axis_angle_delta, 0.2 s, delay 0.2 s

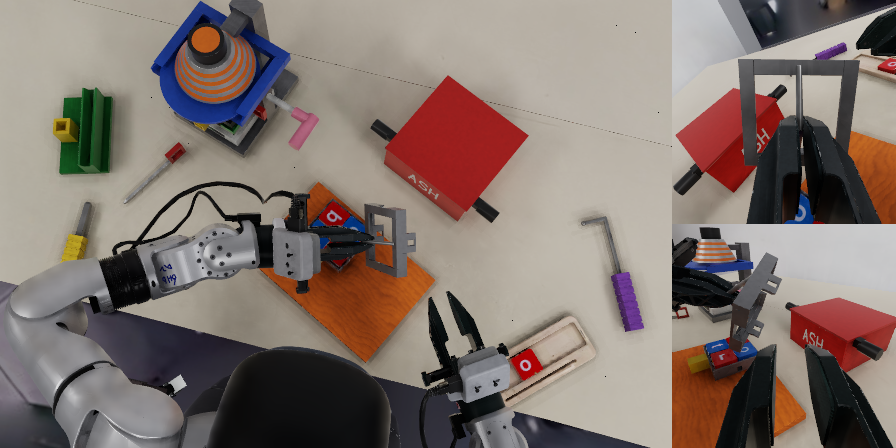R 206 -126 117, 85 52 0, 52 -85 1, 18. L 257 -24 125, 29 -95 -15, -90 -22 -38, 4. Camera 85 -28 911, 23 5 -97, 21 -98 0

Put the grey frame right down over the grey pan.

right gripper: 1.8
left position: 0.5 1.1 -0.6; rotation: 0.93 0.20 -0.31 19.3; gripper: 0.0
